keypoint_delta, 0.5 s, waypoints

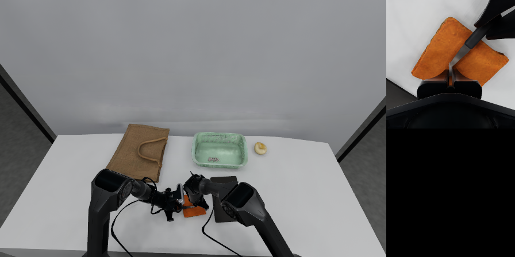R -2 969 398, 3 100 4, -72 -1 70, 4. L -85 961 374, 52 85 9, -14 -2 99, 13. Camera 989, -1 74 67, 100 2 0

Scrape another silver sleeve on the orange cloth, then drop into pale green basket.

R501501499495500504501500498 L501505500501501485497500510
